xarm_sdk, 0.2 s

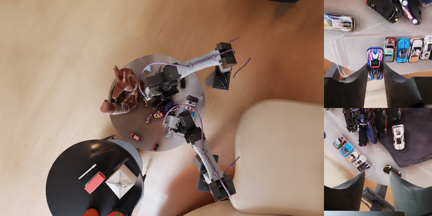R 287 -116 141, 1 35 -94, 60 -75 -27, 47. L 181 53 79, 32 -14 -94, -17 -98 9, 27. Camera 300 26 1290, 2 -4 -100, -99 -16 -1
right.set_servo_cartesian([287.5, -116.4, 140.6, -163.6, -12.9, 35.2])
right.set_gripper_position(456)
left.set_servo_cartesian([180.9, 53.3, 79.1, 174.7, -19.5, -8.1])
left.set_gripper_position(267)

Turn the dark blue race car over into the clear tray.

right.set_servo_cartesian([287.8, -118.1, 138.7, -163.9, -12.5, 34.8])
right.set_gripper_position(453)
left.set_servo_cartesian([177.4, 61.9, 70.5, 176.7, -18.7, -8.3])
left.set_gripper_position(0)
